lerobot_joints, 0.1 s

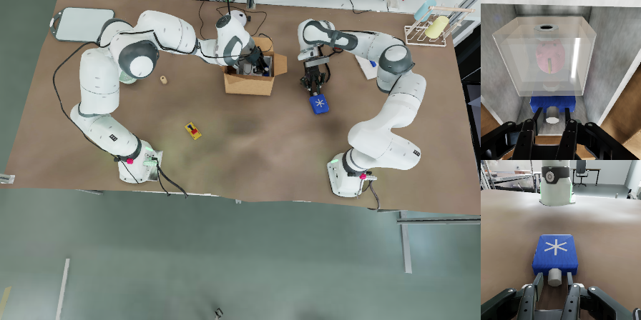R joints -24 83 66 -79 -45 61 -146, 405 -378 19, -83 -27 -49, -33 94 2, 39. L joints -35 36 -20 -102 -27 160 -115, 452 -91 134, 3 -54 -84, 100 2 3, 36. Camera -317 -10 1201, 26 1 -97, 6 -100 1
{"right_j1.pos": -24.4, "right_j2.pos": 82.9, "right_j3.pos": 65.5, "right_j4.pos": -79.2, "right_j5.pos": -45.0, "right_j6.pos": 60.6, "right_j7.pos": -146.4, "right_grip.pos": 45, "left_j1.pos": -34.6, "left_j2.pos": 35.6, "left_j3.pos": -19.5, "left_j4.pos": -102.4, "left_j5.pos": -27.2, "left_j6.pos": 160.1, "left_j7.pos": -114.6, "left_grip.pos": 41}

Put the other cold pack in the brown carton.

{"right_j1.pos": -25.8, "right_j2.pos": 81.0, "right_j3.pos": 64.3, "right_j4.pos": -83.2, "right_j5.pos": -44.1, "right_j6.pos": 63.2, "right_j7.pos": -144.7, "right_grip.pos": 45, "left_j1.pos": -34.0, "left_j2.pos": 28.3, "left_j3.pos": -18.7, "left_j4.pos": -105.0, "left_j5.pos": -26.8, "left_j6.pos": 154.6, "left_j7.pos": -117.0, "left_grip.pos": 40}
